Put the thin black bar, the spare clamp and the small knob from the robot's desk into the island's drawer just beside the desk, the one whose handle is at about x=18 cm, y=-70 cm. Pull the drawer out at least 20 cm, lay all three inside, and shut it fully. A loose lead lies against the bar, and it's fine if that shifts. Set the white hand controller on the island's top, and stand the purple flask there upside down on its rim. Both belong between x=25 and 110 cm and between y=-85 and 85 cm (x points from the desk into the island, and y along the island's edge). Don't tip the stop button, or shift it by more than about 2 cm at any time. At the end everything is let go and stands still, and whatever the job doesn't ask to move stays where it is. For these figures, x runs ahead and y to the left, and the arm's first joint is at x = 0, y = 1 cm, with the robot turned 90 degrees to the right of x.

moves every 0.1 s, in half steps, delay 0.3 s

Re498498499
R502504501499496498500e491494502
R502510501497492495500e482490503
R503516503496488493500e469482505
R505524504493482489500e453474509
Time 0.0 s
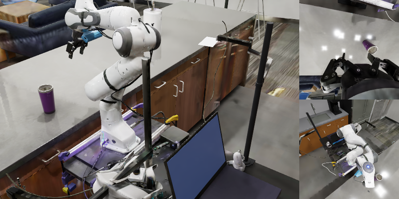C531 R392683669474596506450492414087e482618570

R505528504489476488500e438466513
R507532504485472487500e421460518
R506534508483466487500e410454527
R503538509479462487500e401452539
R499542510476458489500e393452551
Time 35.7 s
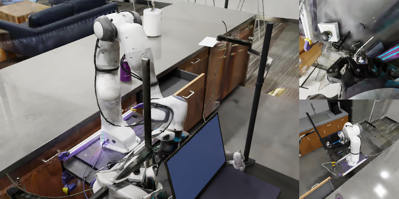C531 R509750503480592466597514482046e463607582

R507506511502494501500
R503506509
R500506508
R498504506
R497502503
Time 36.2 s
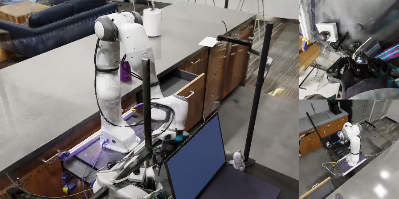C531 R512750504482592466598513484046e464607582

hold
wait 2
R494518492
R489534482
R482556470
R475572459
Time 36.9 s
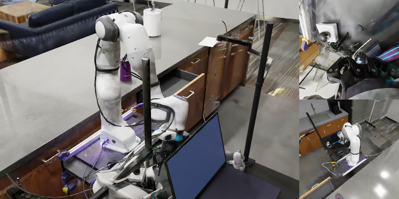C531 R512751505483593467598513485046e467608582

R475576459496500505500
R476578461496500507500
R483566466496498507500
R491556466496498505500
R497540470
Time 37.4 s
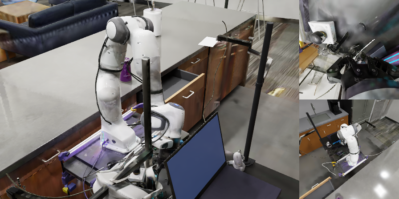C531 R508761501484593468598512485046e478612581

R500530473
R502518478
R503510482
R504504487
R505502489
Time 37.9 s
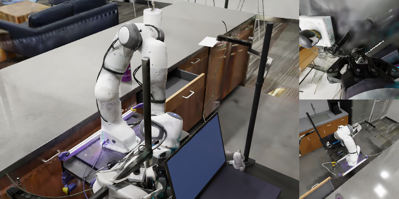C531 R506769498482593467598514485046e488618579

R505502489
R505502489
R503502490
R502500494
hold
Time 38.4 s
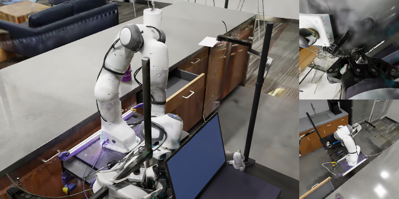C531 R507769497482593466598513485046e489619578

hold
hold
R499500502500500500460
R498500501500500500460
R498500501500500500460
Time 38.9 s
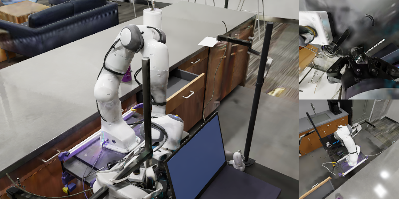C531 R507769496482592466598513486046e490620577

R498500501500500500466
R498500501500500500474
R498500501500500500474
R498500501500500500474
hold
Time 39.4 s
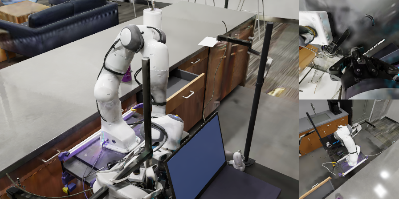C531 R507769496482592466598513486026e490619578

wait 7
R502482507
R507464512
R511446520
R516430530
R518418543504500499490
R520414552507500498490
R519410570515494500490e343432514
R518406587522488502490e309436491
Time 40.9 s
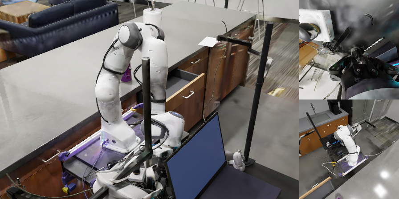C531 R508763497481591464598515487026e484616581

R516412622538474511490
R514414648551458517490
R512412669563446521490e297482447
R513414686570438523490e330496449
R515426699574432526490
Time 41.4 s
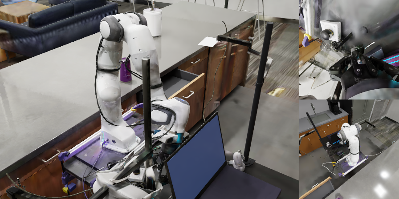C531 R510750509476593472597525500026e464608582

R514434703572426526490
R513448700565422526490
R513458700558418524490
R512468704552414522490
R511476708549410519490
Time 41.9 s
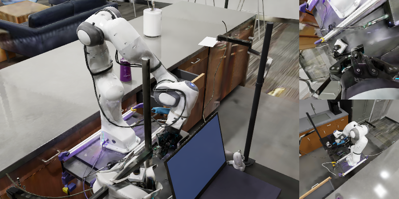C531 R511740543465594498580531551026e445606577

R507482713541408516490
R503484714538406513490
R503484714533404510490
R501484713531404509490e543492559
R501486711529404509490e550490584
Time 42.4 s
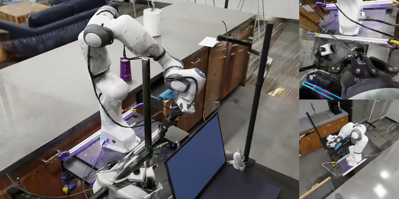C531 R514738581455589500535517592026e448606578

R504490708524404509490
R514494705524404509490
R523496707523402507490
R529500703528406498490
R530500699533408489490
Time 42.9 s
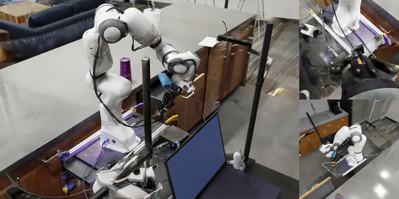C531 R513736620455589489473499596026e454605588

R528500684543418475490
R524496670550426467490
R518492656558432459490
R508488647563436456490
R497494649565434459490
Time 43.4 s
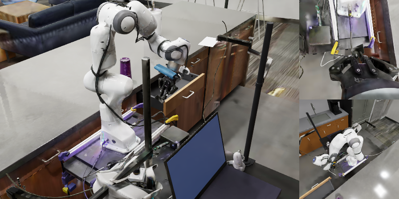C531 R517738656473595486424488564026e458605603

R487498655563432463490
R486512659555430469490
R491516620536446477490
R503530614525448478490
R514530592516458482490
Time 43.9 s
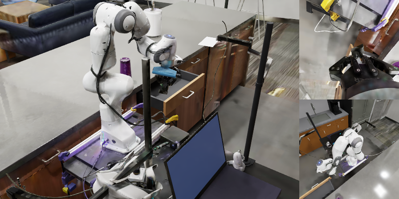C531 R519739684498598519403494522026e456605606

R521544617516452482490
R520536602511462484490
R519552631513452483490
R517572637511452483490
R519592646513452485490
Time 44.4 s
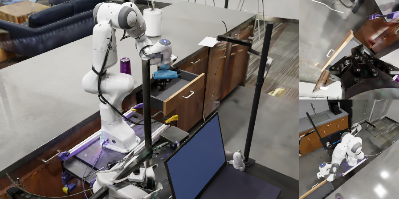C531 R518745700500595532400502493026e457608620

R519608631510462488490
R519616616507472492490
R519610598506484495490
R516598586506492495490
R513580575507498498490
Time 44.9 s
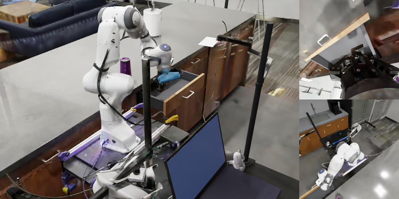C531 R518760718498593536406511467026e460619641

R510564566507500498490
R508544557507500498490
R508530550507500498490
R506514543506500500490
R506502537508502500490
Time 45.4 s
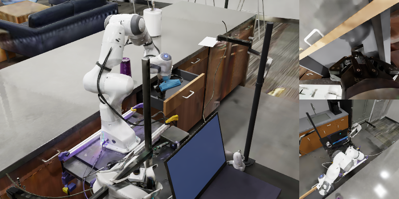C531 R519777726498594535408512463026e465631654

R503494532508502500490
R502490530508502500490
R500490529506500500490
R500490529506500500490
R499492525
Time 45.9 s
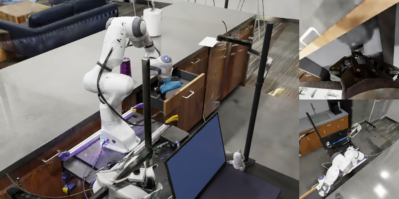C531 R520780728498594535408512463026e466634657

R500496515
R500500506
hold
R502504499
hold
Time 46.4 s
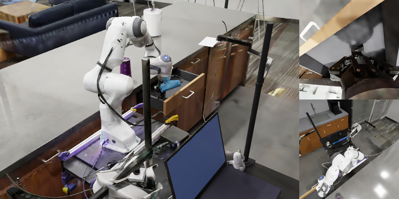C531 R520778731498592538408513464026e466634657

hold
hold
hold
hold
R498482491500500500528
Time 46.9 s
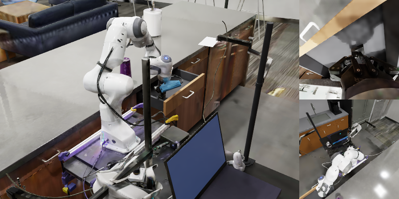C531 R520779731498593538408513464026e467635657

R500466485500500500528
R500432471500500500528
R499400456499500502520
R493370425497502503511
R482354399494506507500
R469358361491514510500
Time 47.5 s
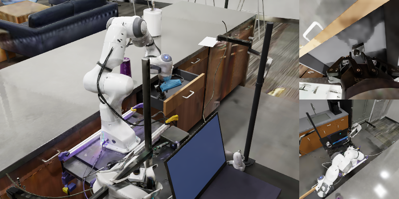C531 R522774731500592539408515464052e465631653

R457370330486520512500
R449390307483526514500
R443404295482528518500
R439420294482530518500
R438430296484532518500
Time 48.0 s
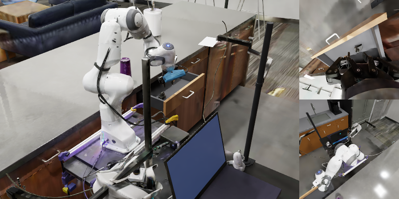C531 R528751713506594533406517470054e461616635

R436444295486532519500
R437452293486534519500
R444466289487536517500
R449476288485536514500
R449486293481536513500
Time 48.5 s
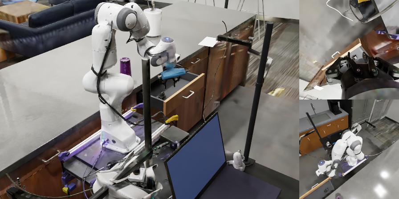C531 R527739679508598520401510486054e455605604

R450494297480536513500
R453498300476536511500
R457500301474536511500
R461500302470536510500
R463500303468538509500e406518478
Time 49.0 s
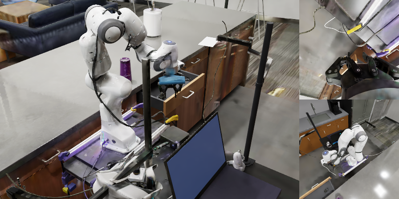C531 R526736641505600508400504507054e444605581

R462502305466538511500e420514497
R461504304466538511500
R456504305464538514500
R454504305466538517500
R450502305466538521500
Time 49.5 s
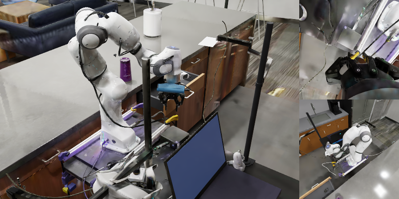C531 R525735605499599489404502528054e431607576

R452502304468538524500
R450514303470538529500
R453524302471538533500
R452540304473538536500
R453552302474536538500
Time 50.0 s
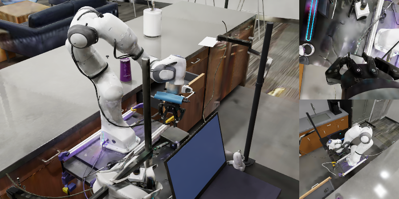C531 R519735570486596475412500547054e431607580

R456564307475534541500
R458570312477532541500
R469582347479524534500
R475594382483518528500
R483586426487510521500
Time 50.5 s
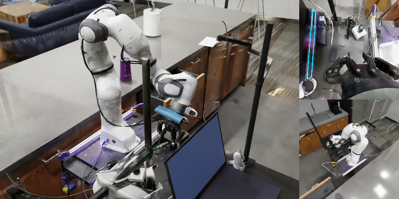C531 R512742538464588471426492567054e450606584

R487574454491506516500
R489546474495504511500
R490524484496504507500
R490508491496502505500
R489500495
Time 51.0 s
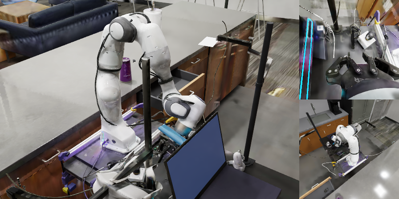C531 R510757524453582469432488572054e477610588

R488498498
R486498498
R486498498
R486498498
R487498500
R487498500
R489498501
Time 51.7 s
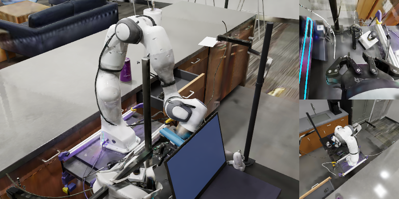C531 R510758523452581468432488573054e481612588

R494498500
hold
hold
hold
hold
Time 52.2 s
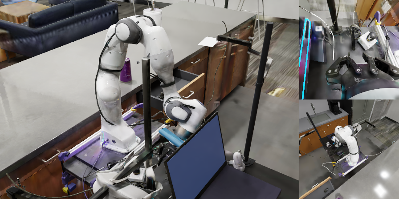C531 R509758522450581468433487573054e481612588

hold
R491514495500502500486
R481532488500502500486
R468550480501502498488
R464568473
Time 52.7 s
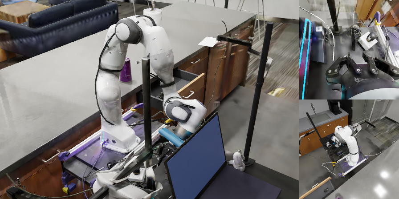C531 R509758522450581468433488573052e482613588

R464574468
R466572469
R473564471
R480556475
R489544480
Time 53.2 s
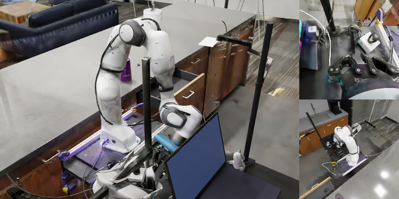C531 R502766519449580469434487574040e487616587

R492538485
R499528489
R504520493
R508516494
R508514494
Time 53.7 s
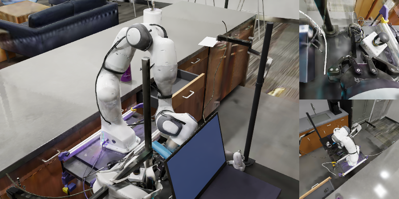C531 R498772516449580468434487574040e493620586

R510512495
R508512494
R506512495
R505510497
R504506499
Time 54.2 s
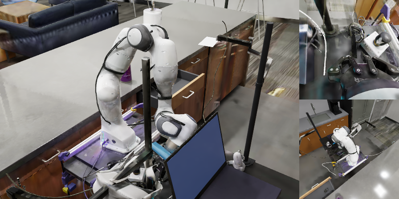C531 R498773516450580468434488574040e494621586

R504502499
R504500499
R503498497
hold
hold
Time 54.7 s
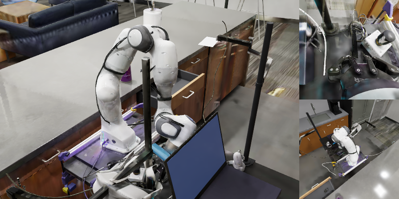C531 R498774516451581469434488574040e495621585

hold
hold
R498498499499500502460
R498498499499500502460
R498498499499500502462
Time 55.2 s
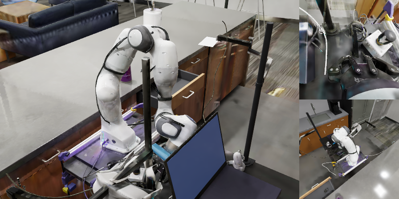C531 R499774516451581468433488574040e495621585

R498498501499500502472
R498498501499500502480
R498498501499500502481
R498498501499500502481
hold
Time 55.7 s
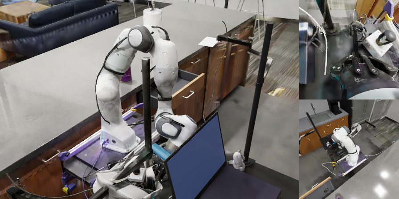C531 R499774516451581468433488574019e495622585

hold
hold
hold
hold
hold
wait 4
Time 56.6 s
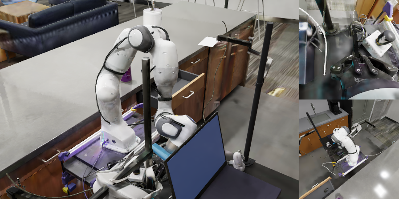C531 R498774516450581468433488574019e495622586

R517496513
R534492531
R559478553
R580464574
R586430582
R584398582503504497490
R575372598508512486490
